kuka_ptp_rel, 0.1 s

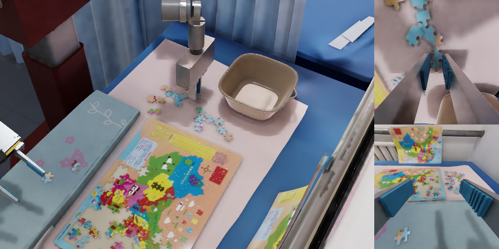R joints 47 -93 82 122 -33 -12 -153, 286 -397 151, 93 0 -36, 0 -100 0, 74. L joints 27 97 -22 -59 -54 96 120, 407 144 34, 0 0 -100, -3 100 0, 19. Camera 888 -686 1051, -33 54 -77, 85 52 0

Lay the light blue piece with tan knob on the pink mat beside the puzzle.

L: PTP_REL {A1 -0.26, A2 0.30, A3 0.22, A4 0.63, A5 -0.25, A6 0.04, A7 0.64}
L: GRIP(12.9)
